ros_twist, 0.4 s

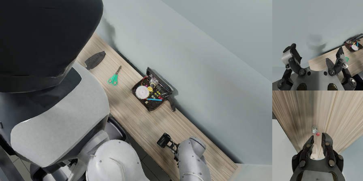R 239 -406 25, 1 0 -100, 99 12 1, 26. L 353 448 356, 90 -37 -25, -38 -92 -1, 121. Camera 66 -265 994, 24 25 -94, 72 -69 0

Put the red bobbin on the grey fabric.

right_twist: {linear: {x: 0.001, y: -0.001, z: -0.023}, angular: {x: 0.00, y: 0.00, z: 0.00}}
right_gripper: {position: 0.021}
left_twist: {linear: {x: 0.000, y: 0.000, z: 0.000}, angular: {x: 0.00, y: 0.00, z: 0.00}}
left_gripper: {position: 0.121}
